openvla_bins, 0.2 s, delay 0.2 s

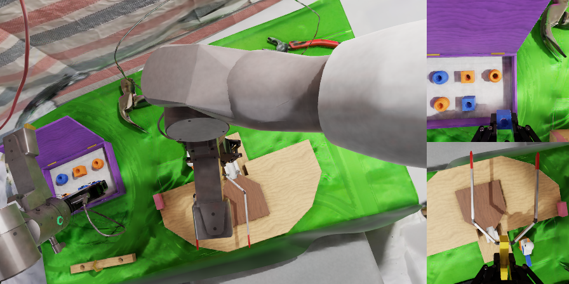R 7 33 617, 12 32 94, -99 8 10, 11. L -234 93 713, 17 -16 97, 89 -39 -22, 19. Camera 713, -22 -15 -96

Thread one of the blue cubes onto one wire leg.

124 127 126 119 128 165 0 129 122 103 139 164 114 0
